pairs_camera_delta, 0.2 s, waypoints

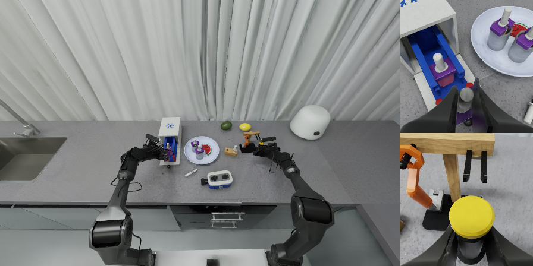R 349 87 908, -14 -18 97, 98 -15 11, 22. L -189 95 818, 35 0 94, 87 39 -32, 13. Camera 822, -2 -68 -73

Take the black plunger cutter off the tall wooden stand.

R: position x=+0 y=+0 z=+0 grip=-22 | L: position x=+3 y=+2 z=+16 rotation rx=-0.5 ry=+2.5 rz=-3.0 grip=-13
